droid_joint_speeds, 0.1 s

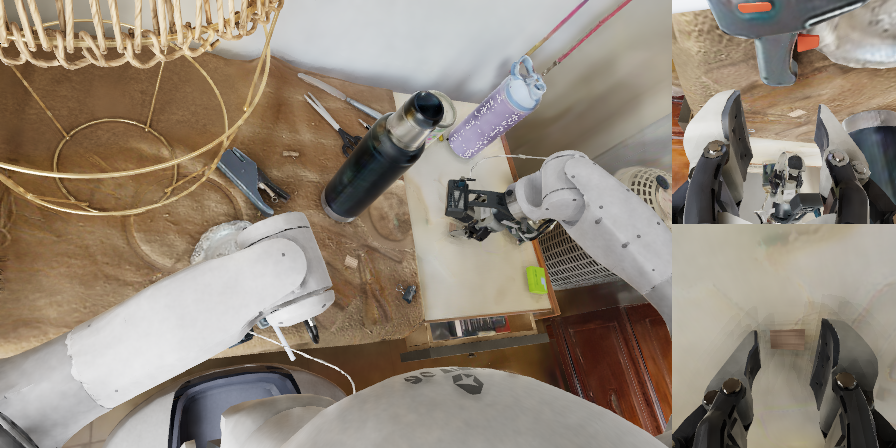R joints -23 -19 2 -86 -32 -49 49, 407 -385 13, 7 21 -97, 94 -33 0, 35. L joints 65 -67 -32 -118 -128 7 84, 283 -11 69, 12 -34 -93, 95 30 1, 45. Camera 148 195 705, 33 -38 -86, -13 -92 36

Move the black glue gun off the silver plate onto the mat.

[0.00, 0.00, 0.00, 0.00, 0.00, 0.00, 0.00, 0.72, 0.05, -0.12, 0.15, 0.33, 0.19, 0.06, -0.25, 0.65]
